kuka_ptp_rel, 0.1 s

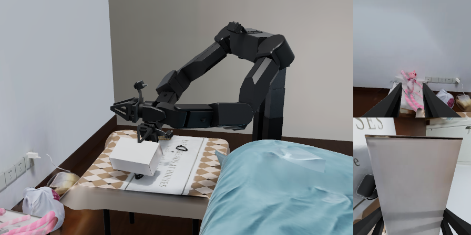R joints -54 5 79 -57 32 12 4, 575 135 116, 59 69 -42, 29 30 91, 71. L joints 55 -26 -9 45 32 -41 -10, 711 299 360, 87 -50 5, -50 -87 0, 29. Camera 977 1693 832, -32 -88 -34, -94 34 0

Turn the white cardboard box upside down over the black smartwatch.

R: PTP_REL {A1 0.22, A2 -0.27, A3 0.40, A4 0.91, A5 0.79, A6 -1.16, A7 -0.58}
R: GRIP(66.5)
L: GRIP(30.0)
